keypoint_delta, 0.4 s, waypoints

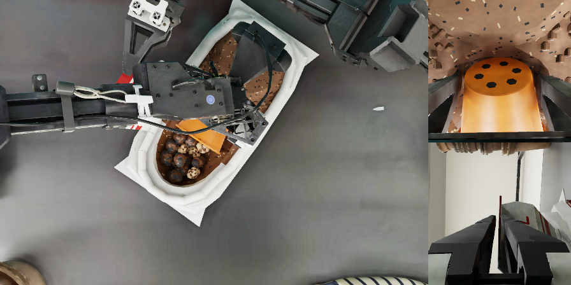R -126 739 124, -46 -1 -89, -4 100 1, 1. L 3 816 64, -1 100 2, 81 2 -58, 63. Camera 868, 0 100 1, 100 0 0

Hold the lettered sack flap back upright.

R500504498502507498502498498 L507455510507500499499502503
